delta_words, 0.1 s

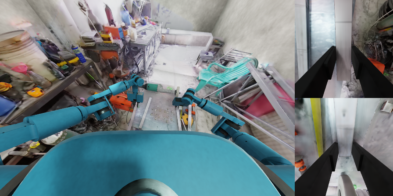R 308 735 430, 1 98 18, -100 -1 9, 26. L -113 703 421, -5 97 -25, -98 0 17, 26. Base. Camera 755, 0 81 59, 100 0 0

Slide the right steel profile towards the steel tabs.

R up 10 near 1 tipaway 0 close 26 L right 0 tipaway 0 close 26 B500500500
